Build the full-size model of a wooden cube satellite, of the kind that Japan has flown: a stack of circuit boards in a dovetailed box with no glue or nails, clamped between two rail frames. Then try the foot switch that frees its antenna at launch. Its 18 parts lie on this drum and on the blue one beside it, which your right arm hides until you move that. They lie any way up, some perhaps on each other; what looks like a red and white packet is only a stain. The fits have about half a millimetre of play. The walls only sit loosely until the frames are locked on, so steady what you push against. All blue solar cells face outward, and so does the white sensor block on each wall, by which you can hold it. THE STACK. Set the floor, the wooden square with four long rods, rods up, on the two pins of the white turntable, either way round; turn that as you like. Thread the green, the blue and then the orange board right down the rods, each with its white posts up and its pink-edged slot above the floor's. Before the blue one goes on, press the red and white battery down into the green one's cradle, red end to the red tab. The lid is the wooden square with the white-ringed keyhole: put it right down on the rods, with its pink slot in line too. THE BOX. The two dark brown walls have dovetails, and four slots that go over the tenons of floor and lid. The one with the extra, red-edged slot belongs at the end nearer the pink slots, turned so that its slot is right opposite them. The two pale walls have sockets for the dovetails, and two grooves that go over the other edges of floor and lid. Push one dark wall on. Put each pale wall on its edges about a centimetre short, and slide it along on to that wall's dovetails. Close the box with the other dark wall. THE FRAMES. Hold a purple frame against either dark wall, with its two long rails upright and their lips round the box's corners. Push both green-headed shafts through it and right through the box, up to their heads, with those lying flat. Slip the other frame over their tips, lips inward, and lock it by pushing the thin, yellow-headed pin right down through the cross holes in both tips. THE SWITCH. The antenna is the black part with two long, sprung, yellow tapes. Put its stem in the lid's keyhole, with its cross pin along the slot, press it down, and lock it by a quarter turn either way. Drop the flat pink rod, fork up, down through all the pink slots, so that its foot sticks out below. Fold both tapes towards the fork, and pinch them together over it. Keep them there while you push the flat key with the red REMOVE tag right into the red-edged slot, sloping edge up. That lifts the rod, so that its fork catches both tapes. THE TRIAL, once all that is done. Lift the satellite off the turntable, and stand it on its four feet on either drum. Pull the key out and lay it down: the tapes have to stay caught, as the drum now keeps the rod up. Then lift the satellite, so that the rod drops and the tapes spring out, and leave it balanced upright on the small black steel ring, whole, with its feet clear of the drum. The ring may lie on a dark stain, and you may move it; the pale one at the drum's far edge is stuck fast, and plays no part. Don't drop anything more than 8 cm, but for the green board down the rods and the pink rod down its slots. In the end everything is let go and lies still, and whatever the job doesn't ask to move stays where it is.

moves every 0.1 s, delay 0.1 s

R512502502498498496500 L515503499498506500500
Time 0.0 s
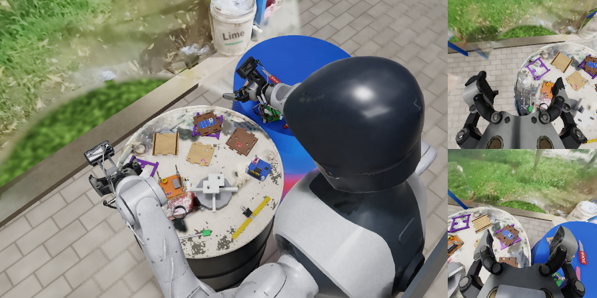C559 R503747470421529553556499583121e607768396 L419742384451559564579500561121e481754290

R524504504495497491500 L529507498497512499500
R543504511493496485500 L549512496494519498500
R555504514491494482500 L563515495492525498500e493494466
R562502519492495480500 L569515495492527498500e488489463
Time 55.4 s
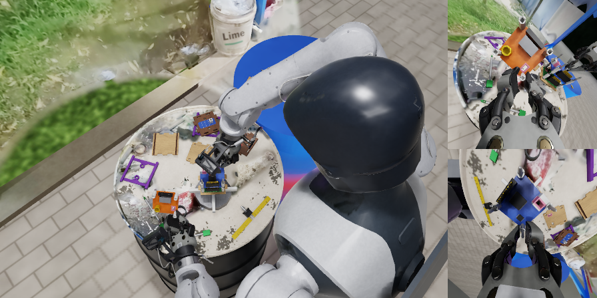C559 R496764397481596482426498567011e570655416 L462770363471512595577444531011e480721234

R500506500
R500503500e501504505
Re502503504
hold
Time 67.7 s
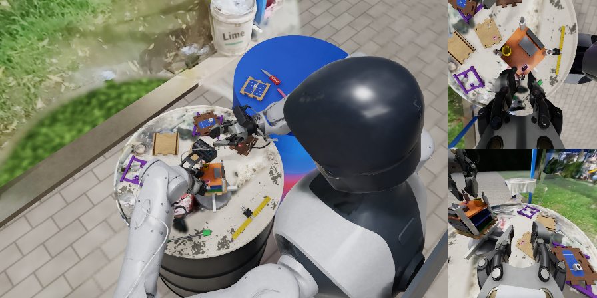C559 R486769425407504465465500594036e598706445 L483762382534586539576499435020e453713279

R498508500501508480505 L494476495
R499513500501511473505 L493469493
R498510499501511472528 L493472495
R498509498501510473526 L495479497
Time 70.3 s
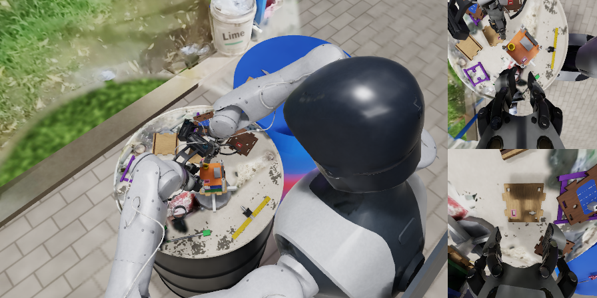C559 R484790426475596507525500597090e567689433 L480749379534586539576500435020e452705277

R499509502
R499509502
R500509501
R500509501
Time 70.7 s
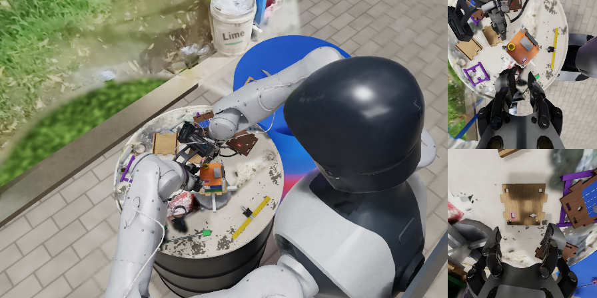C559 R484794426475597507526500597090e566691432 L480749379534586539576500435020e452704277

R499509501
R499509501
R499508501
R500505501
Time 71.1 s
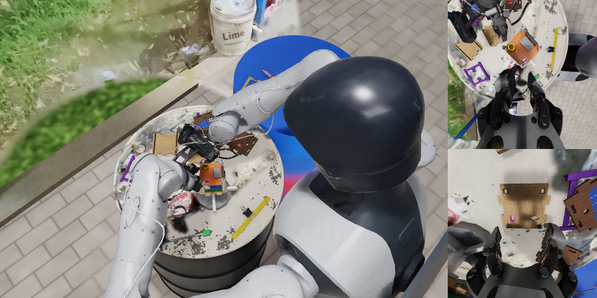C559 R484797426475597507526500597090e565693432 L480749379534586539576500435020e452704277

R500505501
R499507501501499501500
R499506501
R500505501
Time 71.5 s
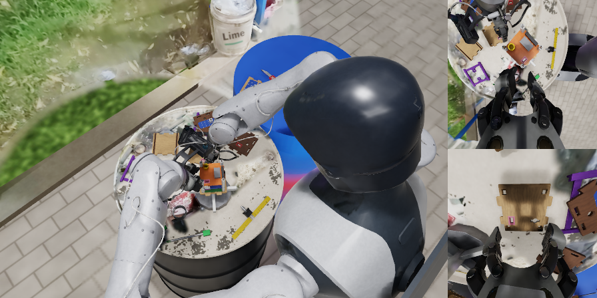C559 R483799426474596507525499597090e565694432 L480749379534586539576500435020e452704277

R500504502
R500503501
hold
hold
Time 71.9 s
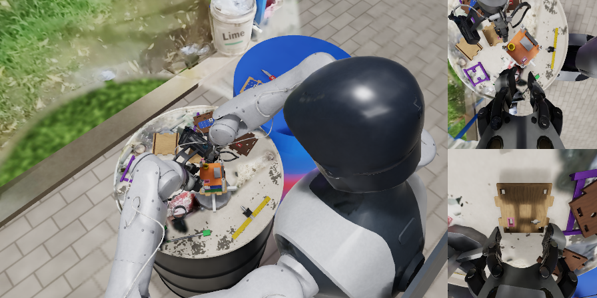C559 R483800426474596508525499597090e564695432 L480749379534586539576500435020e452704277

hold
R500500501
R500499501
R500499501500500500460
R500499501500500500460
R502500503501501499460
R502500503501501499460
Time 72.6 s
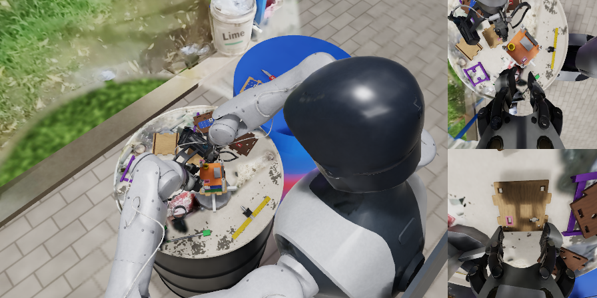C559 R483799426474596507524500597079e564695432 L480749379534586539576500435020e452704277

R502500503501501499460
R502501503
R502501503
R502501503
R502501503
R502501503
R502501503
R502501503
R502501503
R502495503500500500506
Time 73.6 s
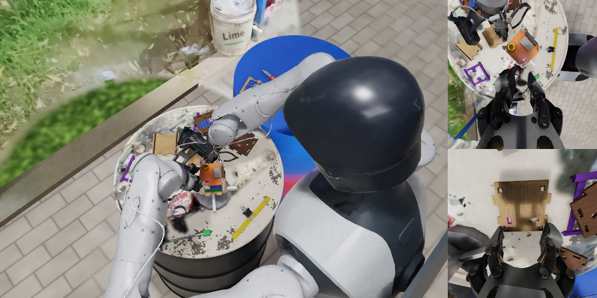C559 R483799426474596507525499597079e564694432 L480749379534586539576500435020e452704277

R502489503
R500489503
R499493502
R500497501
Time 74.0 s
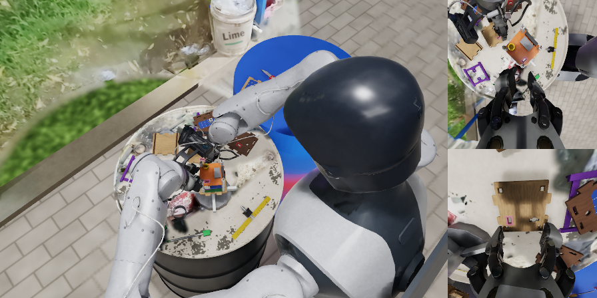C559 R484797426474596507524499597079e565693432 L480749379534586539576500435020e452704277

R499497501
R499497502
R499497502
R499498501
hold
